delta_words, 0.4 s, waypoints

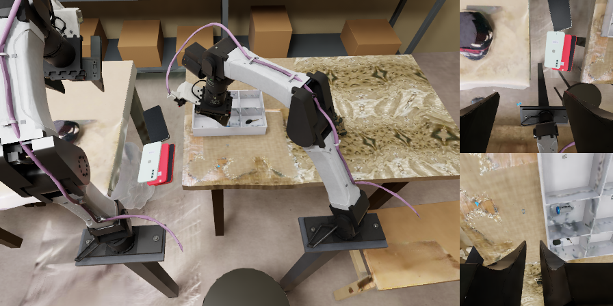R -12 668 560, -14 99 7, 8 -6 99, 17. L -339 473 498, -5 88 47, 100 1 8, 87. Camera 777, 1 83 55, 100 -1 0

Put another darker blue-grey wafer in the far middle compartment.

R right 4 down 46 near 15 tipnear 3 ccw 8 tipright 7 L right 0 tipaway 0 open 1
